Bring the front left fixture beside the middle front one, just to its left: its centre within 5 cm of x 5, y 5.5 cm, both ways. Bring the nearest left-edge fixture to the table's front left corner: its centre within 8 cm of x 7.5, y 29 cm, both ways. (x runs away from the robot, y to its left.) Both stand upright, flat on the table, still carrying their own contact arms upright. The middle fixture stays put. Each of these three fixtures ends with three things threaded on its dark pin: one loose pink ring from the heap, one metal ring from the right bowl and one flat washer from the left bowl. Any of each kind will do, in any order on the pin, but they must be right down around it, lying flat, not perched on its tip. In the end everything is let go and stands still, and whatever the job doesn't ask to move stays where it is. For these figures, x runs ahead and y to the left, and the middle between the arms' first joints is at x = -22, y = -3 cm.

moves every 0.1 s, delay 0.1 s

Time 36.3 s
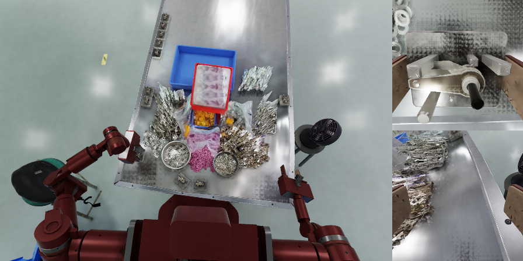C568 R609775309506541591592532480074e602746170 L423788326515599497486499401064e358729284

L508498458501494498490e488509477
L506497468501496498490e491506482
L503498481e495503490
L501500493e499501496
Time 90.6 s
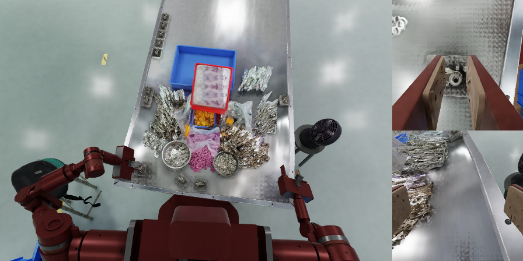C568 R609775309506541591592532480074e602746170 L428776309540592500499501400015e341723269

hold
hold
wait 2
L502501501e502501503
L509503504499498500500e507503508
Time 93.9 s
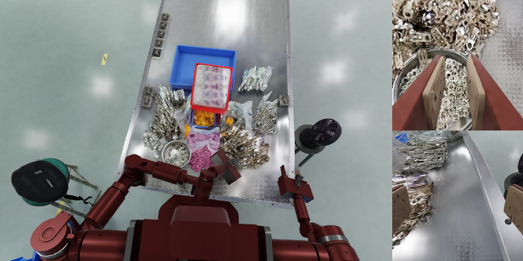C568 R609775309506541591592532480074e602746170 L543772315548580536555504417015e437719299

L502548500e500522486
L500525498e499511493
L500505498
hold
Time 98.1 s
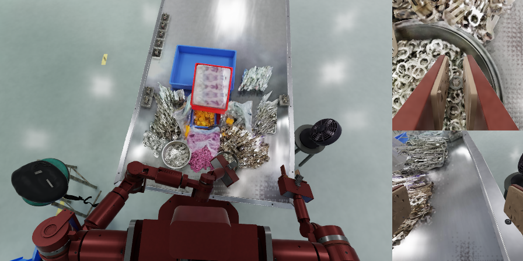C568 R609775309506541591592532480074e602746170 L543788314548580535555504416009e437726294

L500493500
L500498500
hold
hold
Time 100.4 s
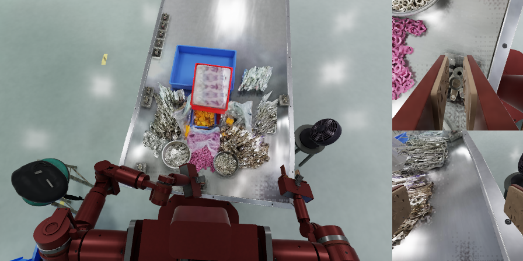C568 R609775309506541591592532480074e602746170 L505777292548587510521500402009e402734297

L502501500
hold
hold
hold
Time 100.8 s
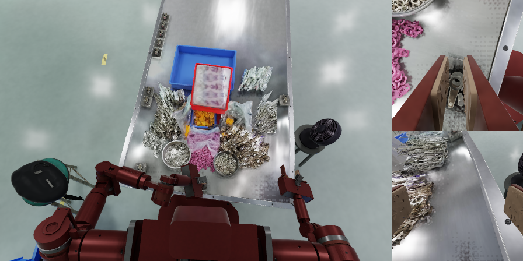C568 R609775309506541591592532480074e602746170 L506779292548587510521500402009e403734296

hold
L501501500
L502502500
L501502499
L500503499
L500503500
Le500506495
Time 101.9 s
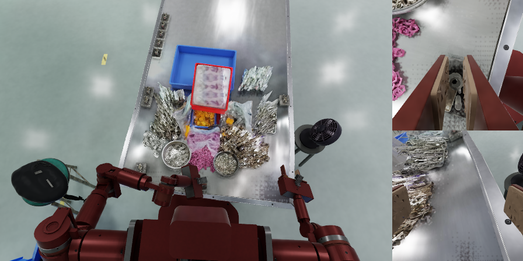C568 R609775309506541591592532480074e602746170 L506780292548587510520500402009e404736295

L501500501
L501501502
L500502501
L500503500
L500503500
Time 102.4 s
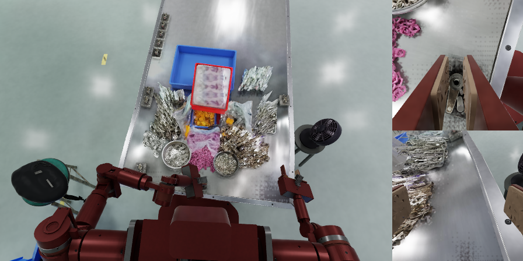C568 R609775309506541591592532480074e602746170 L506780292548587510520500402009e404736295

L500503500
L500504500e500507493
L500504500e500508492
L500503499
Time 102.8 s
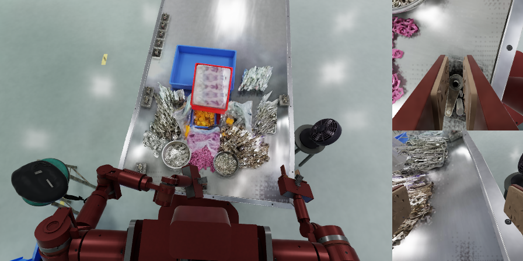C568 R609775309506541591592532480074e602746170 L507782292548587510520500402009e404738294

hold
hold
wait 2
L500500500500501500506
L500500500500500500506
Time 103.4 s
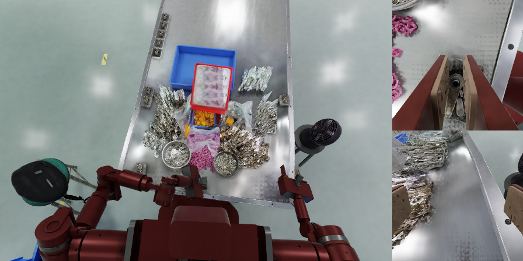C568 R609775309506541591592532480074e602746170 L507782292548587510520500402011e403739293

hold
hold
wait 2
L500494500
L500488500
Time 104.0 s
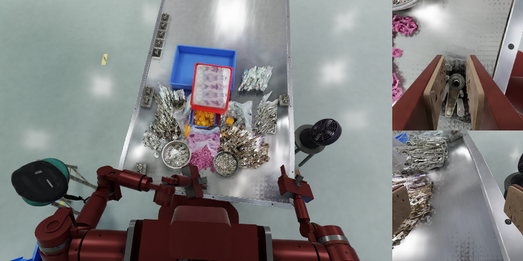C568 R609775309506541591592532480074e602746170 L506782292548587510520500402014e404738293

L500486500
L500486500
L501486500
L500492500
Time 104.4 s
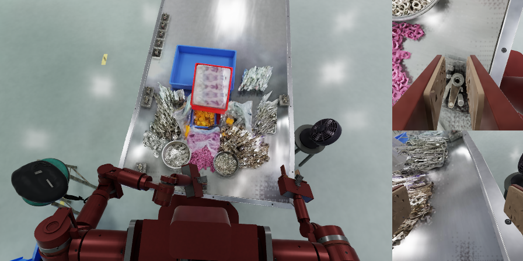C568 R609775309506541591592532480074e602746170 L506777292548587510520500402014e405737294

L500498500e501503497
Le501504496
hold
hold
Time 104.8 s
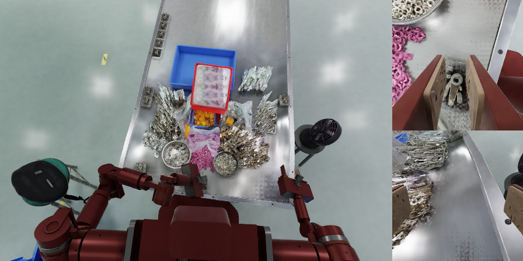C568 R609775309506541591592532480074e602746170 L506775292548587510520500402014e406737294

hold
L504502503500499500500e503500500
L513508511500494501500e513499501
L525514521500487501500e526497501
L534518527502483501500e536496500
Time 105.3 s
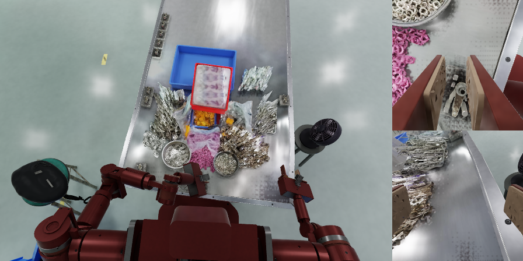C568 R609775309506541591592532480074e602746170 L510778295546588513527500404014e410736294

L538518531504481501500e543494498
L539515533506481500500e545492496
L537510533508482499500e543491494
L532505529508484498500e538491493
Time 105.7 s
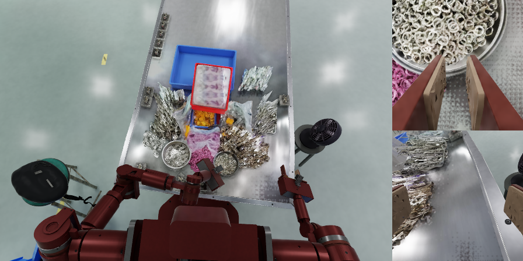C568 R609775309506541591592532480074e602746170 L526785308539587531554506416014e426734292

L525501522507489498500e530492493
L516499513505494498500e518495495
L507499505502498499500e507498498
hold
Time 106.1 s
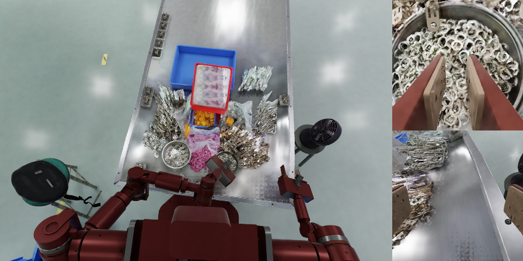C568 R609775309506541591592532480074e602746170 L535786316536582543566510425014e437731290

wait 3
L500501499
L501502499
L502503499
L501503498
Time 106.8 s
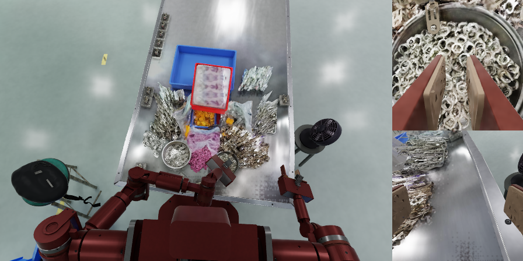C568 R609775309506541591592532480074e602746170 L536786316536582544566511425014e438731290

L501502499
L501502499e501495504
L500503500e500495504
L499502501
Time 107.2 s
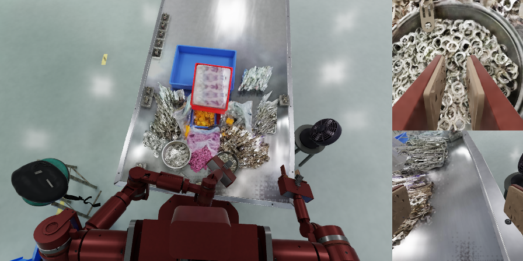C568 R609775309506541591592532480074e602746170 L536787316537582544566511425014e438730290

L500502500
L500502500
hold
hold
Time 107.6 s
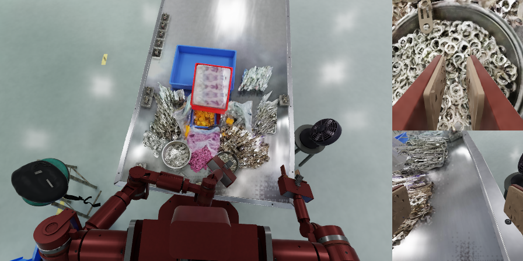C568 R609775309506541591592532480074e602746170 L536787316537582544565511425014e438730290

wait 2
L499502500
L498503500
L498503500
L499502499
L500502499
L500503500
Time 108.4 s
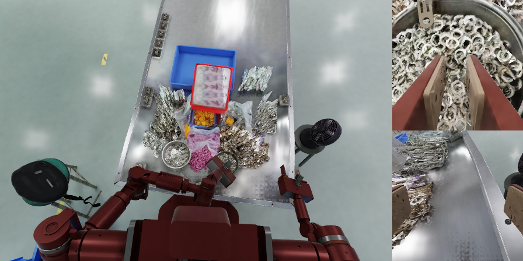C568 R609775309506541591592532480074e602746170 L536788316537582544565511425014e438730290

L500503500
L500503500e501496503
Le501495504
hold
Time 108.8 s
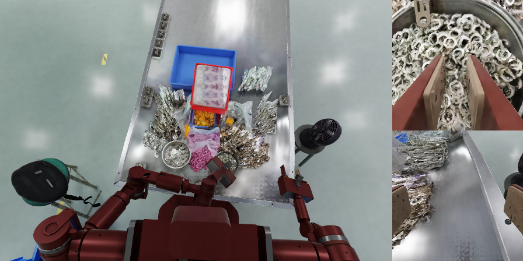C568 R609775309506541591592532480074e602746170 L536789316537582544565511425014e438730290

hold
hold
hold
L499502500
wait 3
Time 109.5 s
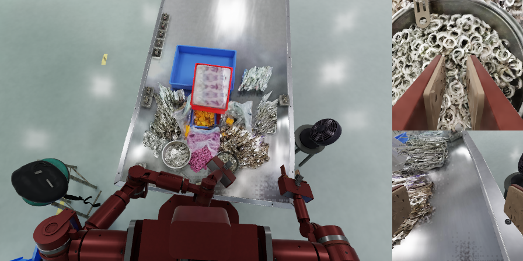C568 R609775309506541591592532480074e602746170 L536789316538581544565511425014e438730291

hold
L500500500500500500491
L500501500500500500491
hold
hold
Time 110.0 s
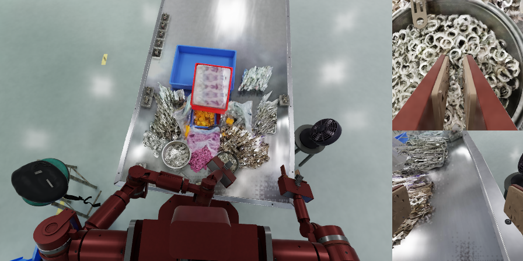C568 R609775309506541591592532480074e602746170 L537789316538581544565510425009e438730291

hold
L499498500
L499496499
L499492500
L500488500
L500486500
L500486500
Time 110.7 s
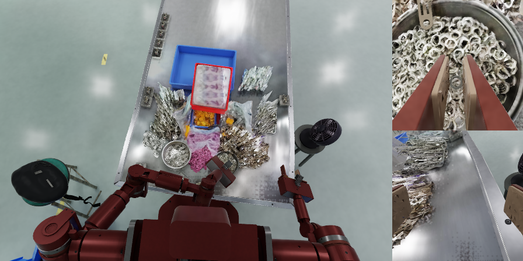C568 R609775309506541591592532480074e602746170 L535787316537582544566511425009e437729292

L500486500
L500485500e502489507
L500486500e502488508
L500492501
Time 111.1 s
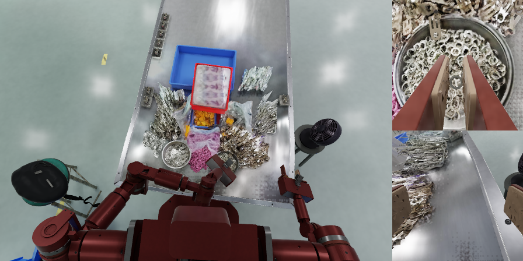C568 R609775309506541591592532480074e602746170 L535781316537582544566511425009e438726294

hold
hold
hold
L498501499499500501500e499501500
L490505497498503502500e491503502
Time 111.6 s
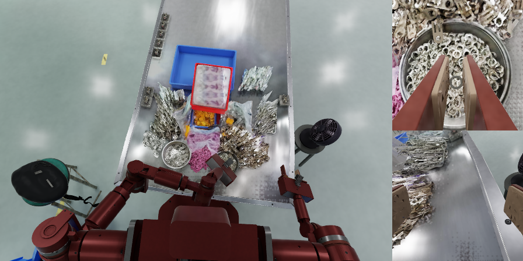C568 R609775309506541591592532480074e602746170 L535779316537582544565511425009e437724295

L481508495496507503500e479506505
L471510493494509504500e470508507
L464510490492512504500e461510507
L458507488492515503500e454511506
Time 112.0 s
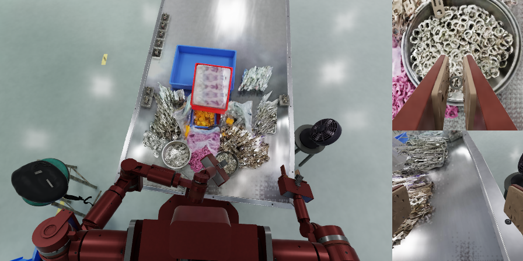C568 R609775309506541591592532480074e602746170 L526782313537586534555509417009e428727297

L454504485492516502500e448510503
L452500483493517501500e446509500
L451495482495518499500e444507497
L452491481497518498500e444505494
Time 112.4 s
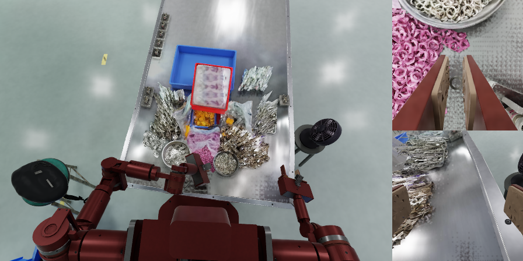C568 R609775309506541591592532480074e602746170 L507783307541590515531502405009e407730299

L454488480498517497500e447503491
L458486480499516497500e451501489
L463487481500515497500e458500488
L469488483501512497500e465499489
